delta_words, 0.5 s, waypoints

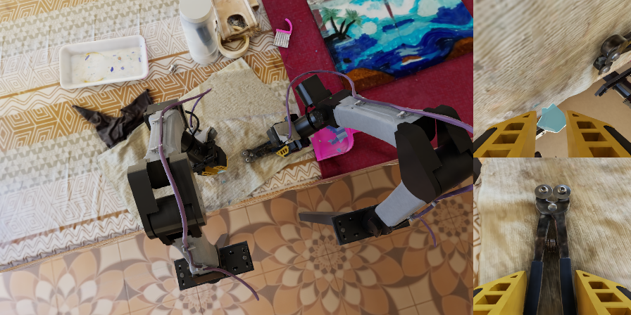R 117 785 190, -65 70 -30, -42 -1 91, 41. L -47 765 116, 59 74 -32, 80 -52 29, 22. Camera 802, 0 98 19, 100 0 0

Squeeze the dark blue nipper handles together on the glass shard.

R right 1 near 6 tipnear 1 ccw 1 tipleft 1 close 6 L right 12 up 1 away 14 tipaway 1 ccw 3 tipright 3 close 5
